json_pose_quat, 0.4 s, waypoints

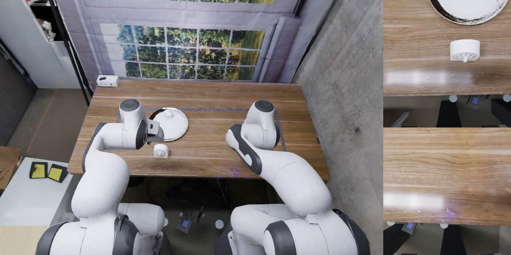R 343 -227 296, 2 2 -100, 1 -100 -2, 41. L 342 246 304, 4 0 -100, -3 -100 -1, 43. Camera -187 32 1217, 56 -1 -83, 0 -100 1
{"right": {"position": [0.343, -0.227, 0.296], "rotation": [0.011, -1.000, -0.007, -0.008], "gripper": 0.041}, "left": {"position": [0.342, 0.246, 0.304], "rotation": [0.002, -1.000, 0.015, -0.021], "gripper": 0.043}}

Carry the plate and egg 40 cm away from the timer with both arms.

{"right": {"position": [0.470, -0.110, 0.246], "rotation": [0.090, -0.995, -0.036, 0.013], "gripper": 0.032}, "left": {"position": [0.448, 0.270, 0.251], "rotation": [-0.083, -0.996, -0.024, -0.008], "gripper": 0.032}}
